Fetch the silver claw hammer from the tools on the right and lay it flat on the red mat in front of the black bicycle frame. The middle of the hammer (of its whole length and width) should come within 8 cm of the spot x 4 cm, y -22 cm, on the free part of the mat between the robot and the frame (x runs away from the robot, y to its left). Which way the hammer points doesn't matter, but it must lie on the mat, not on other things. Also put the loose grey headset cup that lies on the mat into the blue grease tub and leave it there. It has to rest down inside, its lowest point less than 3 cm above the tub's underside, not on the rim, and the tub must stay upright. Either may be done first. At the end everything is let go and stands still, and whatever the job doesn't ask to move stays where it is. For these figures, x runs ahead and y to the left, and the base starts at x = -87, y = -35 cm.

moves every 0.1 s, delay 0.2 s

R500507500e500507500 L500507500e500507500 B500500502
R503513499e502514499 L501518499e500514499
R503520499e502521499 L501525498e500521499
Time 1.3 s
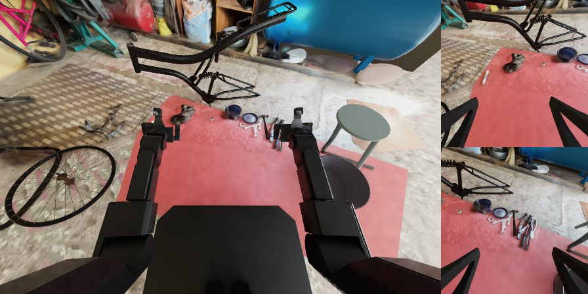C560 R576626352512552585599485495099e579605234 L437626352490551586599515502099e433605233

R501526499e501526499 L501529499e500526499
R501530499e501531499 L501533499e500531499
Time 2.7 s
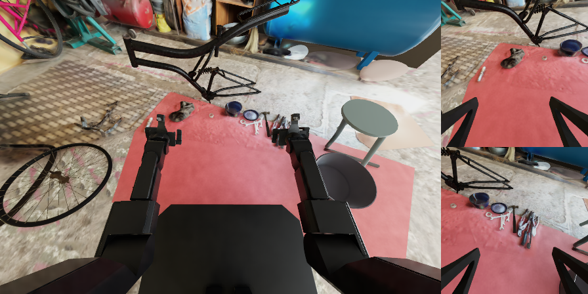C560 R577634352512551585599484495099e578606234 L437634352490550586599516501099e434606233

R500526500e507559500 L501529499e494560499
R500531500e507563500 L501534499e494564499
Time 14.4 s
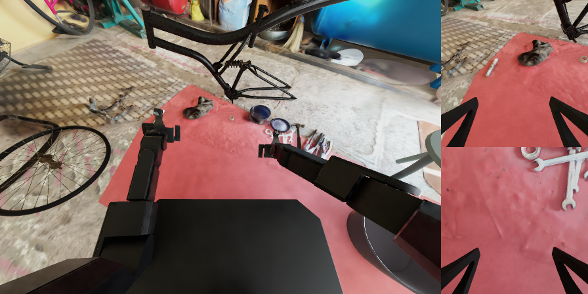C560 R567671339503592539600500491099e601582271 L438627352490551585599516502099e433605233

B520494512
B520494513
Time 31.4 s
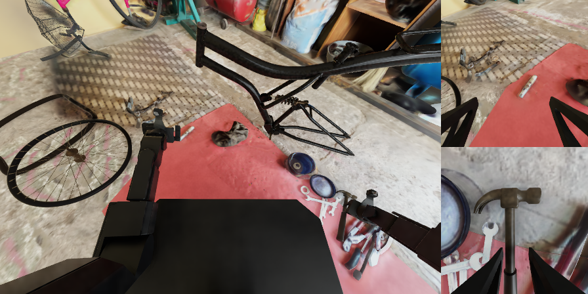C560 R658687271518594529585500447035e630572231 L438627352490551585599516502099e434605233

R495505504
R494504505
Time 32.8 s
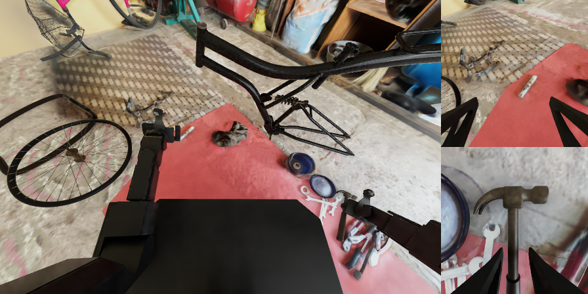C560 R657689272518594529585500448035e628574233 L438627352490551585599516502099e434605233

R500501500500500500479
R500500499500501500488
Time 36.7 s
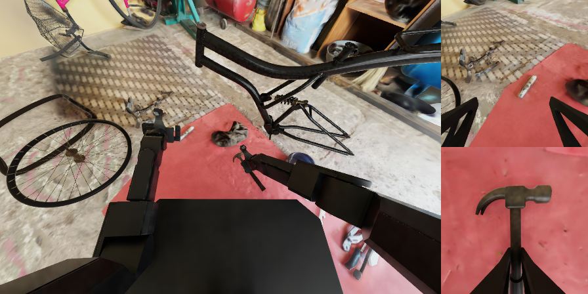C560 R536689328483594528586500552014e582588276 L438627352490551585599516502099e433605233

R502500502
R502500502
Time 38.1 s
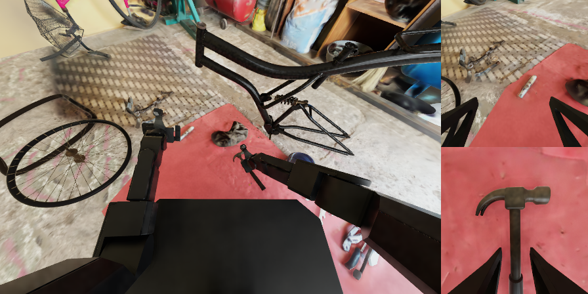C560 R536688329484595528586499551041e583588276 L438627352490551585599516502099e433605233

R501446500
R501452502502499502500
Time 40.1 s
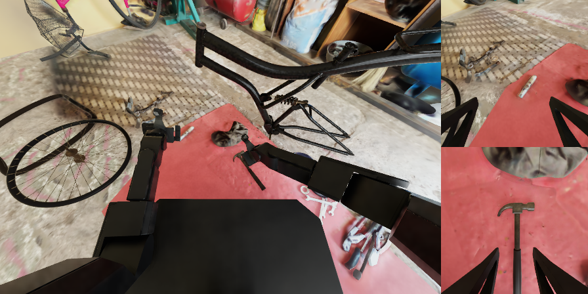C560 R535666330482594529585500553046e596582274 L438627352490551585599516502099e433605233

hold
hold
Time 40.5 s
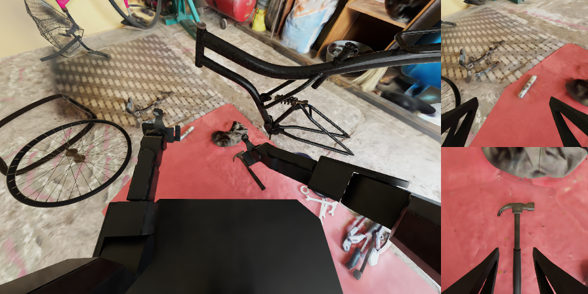C560 R535666330482594529585500553046e597582274 L438627352490551585599516502099e433605233

hold
hold
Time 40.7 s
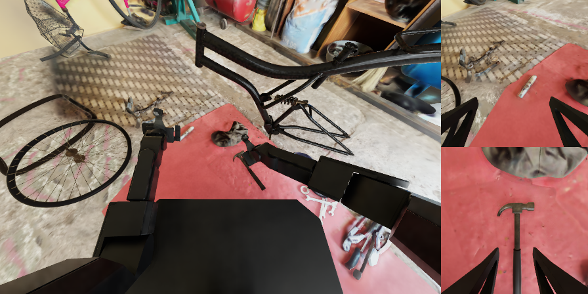C560 R535666330482594529585500553046e597582274 L438627352490551585599516502099e433605233

done
